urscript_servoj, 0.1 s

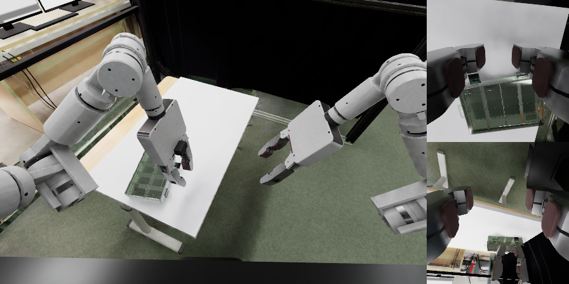R joints 147 -75 54 102 69 -111 -23, 460 -189 93, 4 42 -91, -100 9 -1, 101. L joints -137 -97 143 -101 -49 120 28, 429 99 79, -5 -17 -98, -95 32 0, 57. Torso joints 183. Base. Head 0 50. Camera 60 -1 717, 64 0 -77, 2 -100 1
servoj([2.5740, -1.3083, 0.9425, 1.7731, 1.2035, -1.9299, -0.4015]) # right
rq_move(0) # right
servoj([-2.3836, -1.6896, 2.4936, -1.7678, -0.8628, 2.1025, 0.4874]) # left
rq_move(113) # left
set_torso([0.183])
set_base([0.000, 0.000, 0.0000])
set_head([0.0002, 0.8718])

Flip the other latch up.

servoj([-2.4129, -1.8011, 2.6429, -1.7323, -0.8397, 2.1675, 0.4191]) # left
rq_move(111) # left
set_base([0.000, 0.000, -0.0018])
set_head([0.0000, 0.8696])
